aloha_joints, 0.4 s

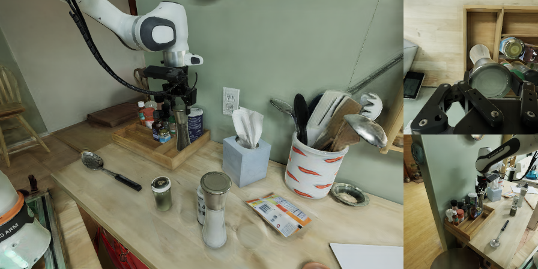R joints 6 3 -3 -119 1 125 -14, 562 37 182, 0 0 -100, -27 96 0, 68. Camera 178 -556 478, 55 67 -50, 77 -64 -2
[0.109, 0.058, -0.047, -2.080, 0.017, 2.175, -0.238, 0.77]

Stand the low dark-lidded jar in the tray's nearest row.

[0.110, 0.061, -0.047, -2.074, 0.012, 2.167, -0.234, 1.00]
